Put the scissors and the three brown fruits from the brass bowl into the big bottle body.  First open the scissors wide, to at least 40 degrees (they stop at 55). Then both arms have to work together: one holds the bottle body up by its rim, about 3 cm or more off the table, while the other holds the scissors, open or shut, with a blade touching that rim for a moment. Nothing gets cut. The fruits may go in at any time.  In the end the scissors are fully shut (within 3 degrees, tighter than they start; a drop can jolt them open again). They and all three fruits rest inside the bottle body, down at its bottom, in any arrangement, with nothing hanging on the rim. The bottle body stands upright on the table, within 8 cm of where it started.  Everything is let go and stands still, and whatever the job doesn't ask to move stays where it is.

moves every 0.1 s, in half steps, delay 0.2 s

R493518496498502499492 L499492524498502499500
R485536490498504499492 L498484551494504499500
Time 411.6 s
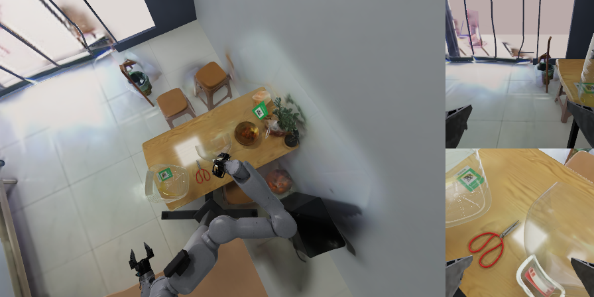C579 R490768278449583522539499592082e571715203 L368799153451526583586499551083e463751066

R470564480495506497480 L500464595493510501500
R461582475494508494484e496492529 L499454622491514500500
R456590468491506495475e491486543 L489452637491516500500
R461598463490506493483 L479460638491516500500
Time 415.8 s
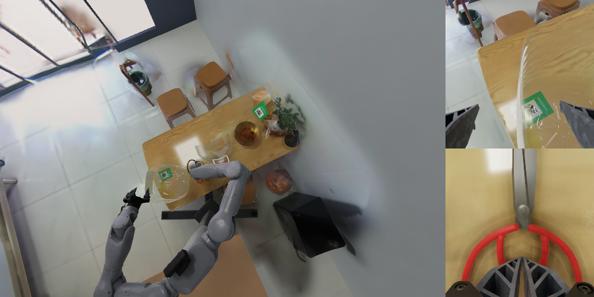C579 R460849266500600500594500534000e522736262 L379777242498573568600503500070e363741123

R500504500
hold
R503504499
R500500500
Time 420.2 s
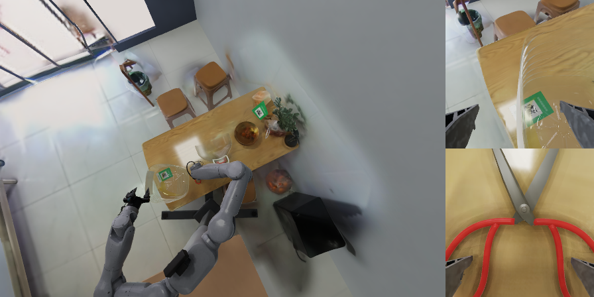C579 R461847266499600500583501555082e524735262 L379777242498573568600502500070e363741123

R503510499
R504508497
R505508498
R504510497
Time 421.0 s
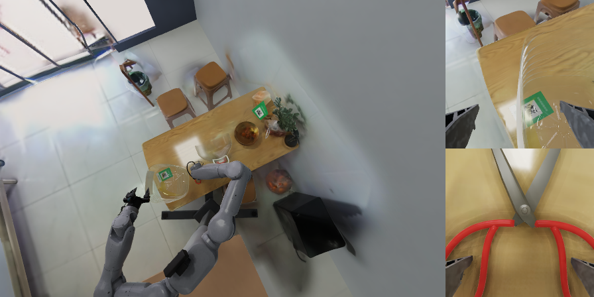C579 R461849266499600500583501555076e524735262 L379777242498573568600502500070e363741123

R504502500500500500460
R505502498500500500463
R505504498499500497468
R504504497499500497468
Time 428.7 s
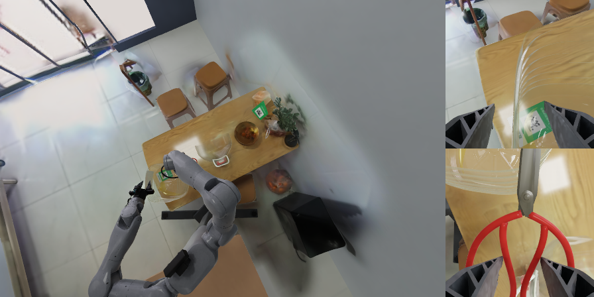C579 R447771274501600500486500599031e500665237 L380788252494572569600502506043e362733132

R442500472502464496490 L502456449497500501511
R426500461500454496490 L489444444499500502515
R417502456501448494490 L476446447499500502510
R413504454503446495490 L448454452499498502515
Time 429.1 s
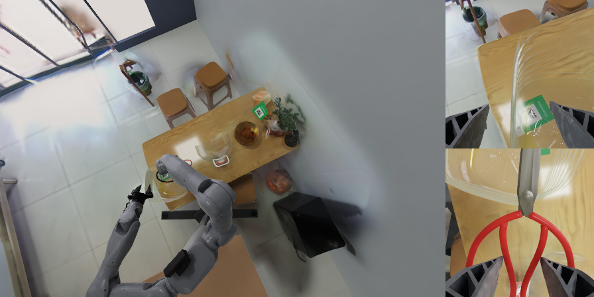C579 R438770270502600500468500595031e494665236 L381782245495573568600502506055e362730126

R412504453501446494490 L426460456500498500511
R413504454501448494490e433522499 L408464456499496502516
R413506454503450495490e435526499 L403466458499496502511
R428532460499460497490 L439480474499498502506
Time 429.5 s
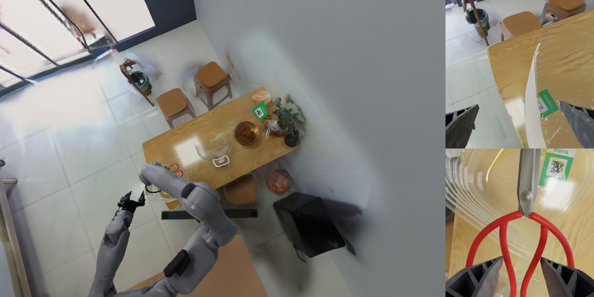C579 R421770261505600503435501576031e481667234 L371772236495573568600502505073e362726116

R444554468499468497490 L472496490
R471588482499482497490 L497506496e501480498
R485610490499492497490 L497506496e501476498
R500626496 L494506494
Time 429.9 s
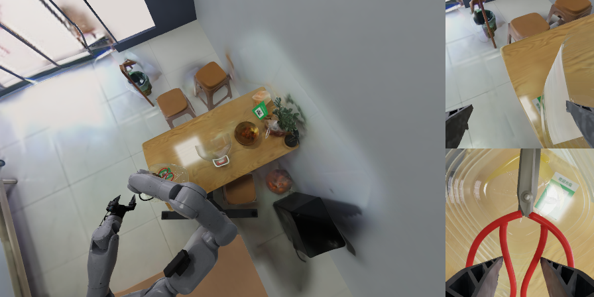C579 R408777255506600505418502557031e469673235 L362768232494573568600502506081e363724110

R504630500e463576544 L496506495
R507632499e468584544 L497508496
R504632493 L496506498
R503630495 L496508498e501484498
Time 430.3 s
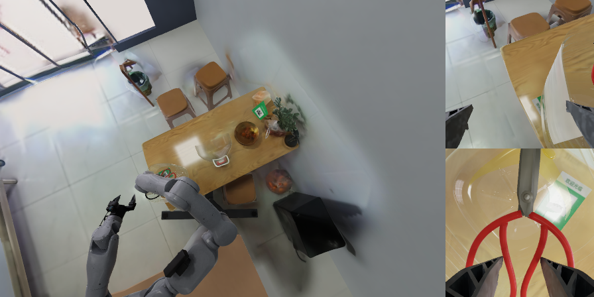C579 R407800255507600506416502555031e461685241 L362768232494573568600502506081e363721110

R504630497 L497508496e501480498
R505626498 L496506495
R506622497e480600517 L497506496
R505594496e489582512 L497506496
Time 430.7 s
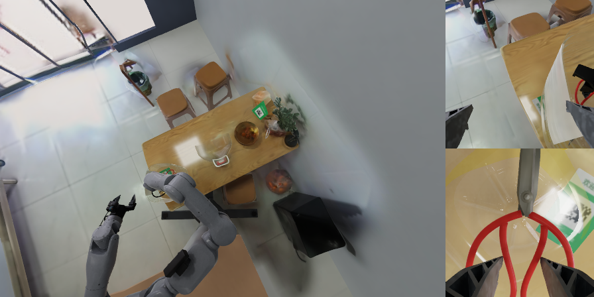C579 R406825255506600505417503555031e454702246 L361768232494573568600503506081e363719110

R504570493 L499508497
R501546498 L497508496
R499536497 L497508496e503484499
R501520498 L497508496e502484501
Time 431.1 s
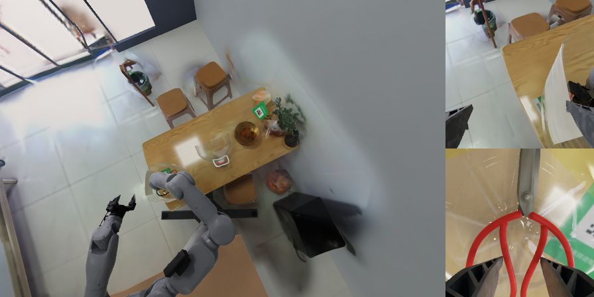C579 R407841255507600505417503555031e451716247 L362768232494573568600503506081e363718110

R502510501 L497506496
R502504501 L499506497
L499506497
L499506497
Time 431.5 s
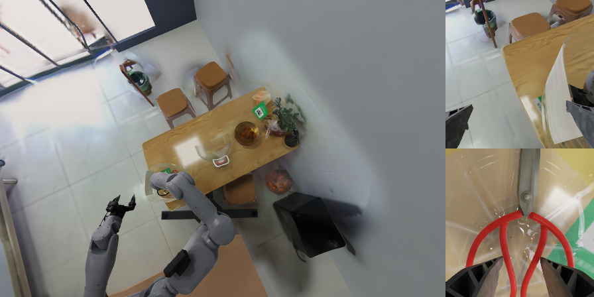C579 R407844255507600504417504555031e450719247 L361768232494573568600503506081e363716110

L499508497
L498506499
L500504500
hold
L498504499
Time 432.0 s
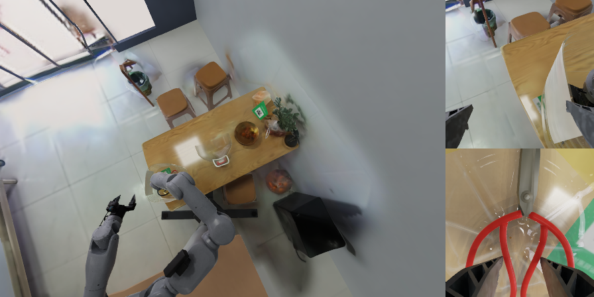C579 R407845255507600505416504555031e450719247 L361768232494573568600503506081e363716110

L496504498
L496504498
L496502498
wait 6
R500500500500500500514
R500500500500500500512
R498500499500500500510
hold
hold
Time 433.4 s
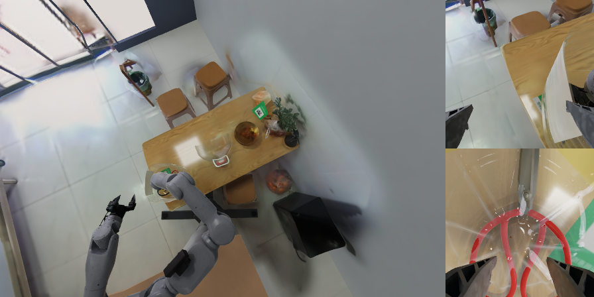C579 R407845255507600505416504555041e450720247 L361768232494573568600503506081e363716110

hold
R498488499
R499476497
R498436499
R498404499
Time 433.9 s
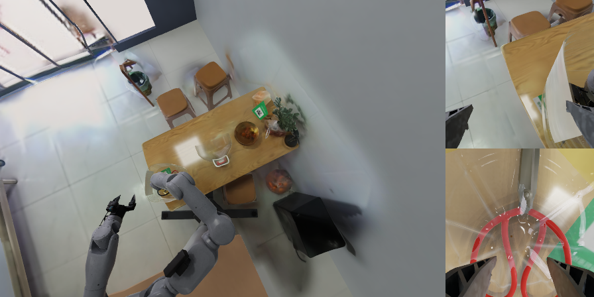C579 R407844255508600505416504555042e451718247 L361768232494573568600503506081e363716110

R495374502
R496362500
R493356501e552406500
R493356501e556414498
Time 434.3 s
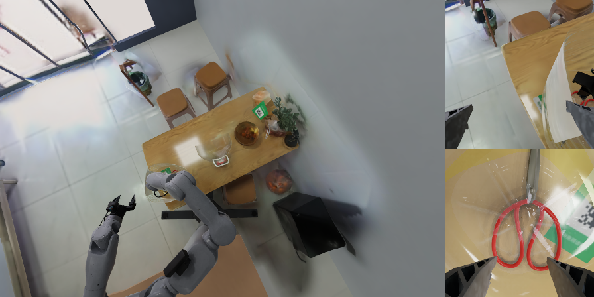C579 R408825254509600504417505555042e455704247 L361768232494573568600503506081e363716110

R493356501
R495356502
R503366506503502504500
R511378508503504504500
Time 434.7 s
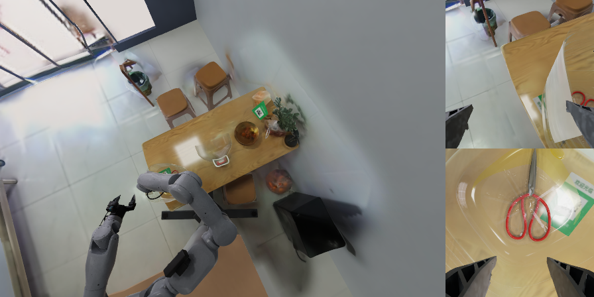C579 R408798254509600504417505555042e465688246 L361768232494573568600503506081e363716110

R538408522503514504500e572458502
R561434534503522504500e584468513
R591468546503528504500
R609488555504534502500
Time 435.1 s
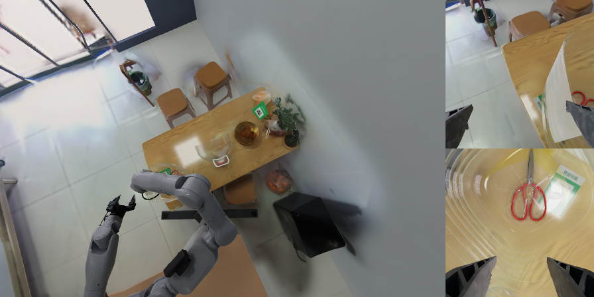C579 R414777257508600506420503560042e476677243 L361768232494573568600503506081e363716110

R620500559504538502500
R619500561504538502500
R620502559504538502500e617516514
R620502559503538504500e615522509
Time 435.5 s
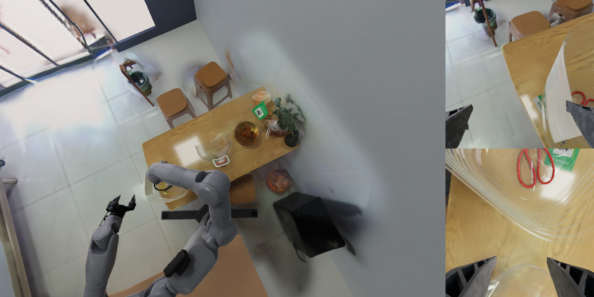C579 R435775268509599507437500578042e496674246 L361768232494573568600503506081e363716110

R618504555502538505505
R619504558504538505505
R617504557504538505500
R617502557503538504500
